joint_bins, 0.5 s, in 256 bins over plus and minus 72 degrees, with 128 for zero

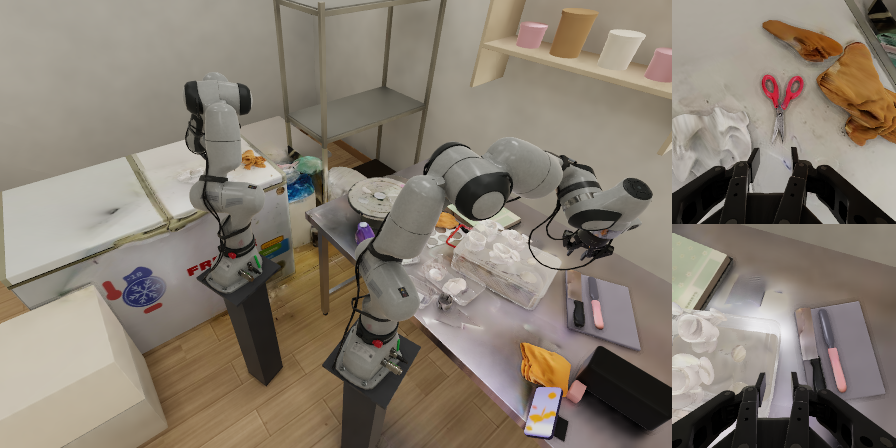R joints -36 15 -8 -107 22 131 -59, 520 -731 233, 32 5 -95, 3 -100 -4, 35. L joints 30 21 26 -123 -30 159 29, 357 849 112, 22 25 -94, 76 -65 1, 42. Camera -587 -560 1066, 62 43 -66, 58 -82 0

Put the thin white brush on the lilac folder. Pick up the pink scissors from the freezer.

142 107 138 102 111 139 179 99 128 128 128 128 128 128 128 121
